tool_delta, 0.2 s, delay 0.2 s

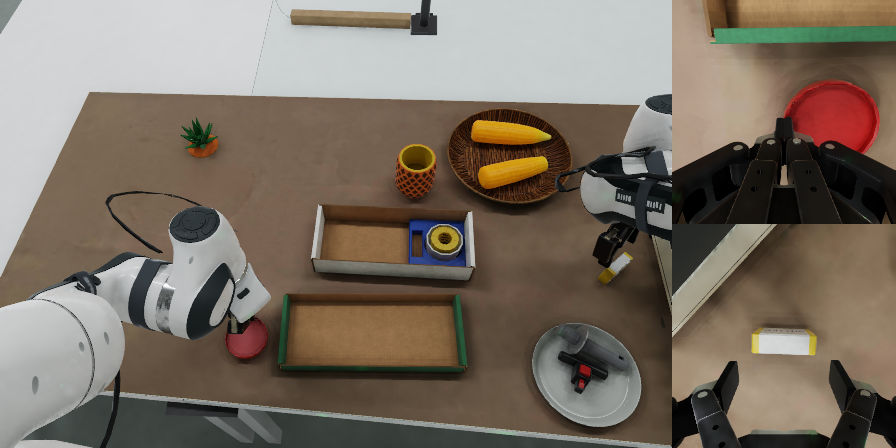R 487 881 459, 13 98 -16, -78 0 -63, 78. L -231 920 361, 0 100 0, -4 0 -100, 3. Camera 949, -5 85 52, 100 6 0

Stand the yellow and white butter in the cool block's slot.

R518501502499501503499 L500500500500500500497
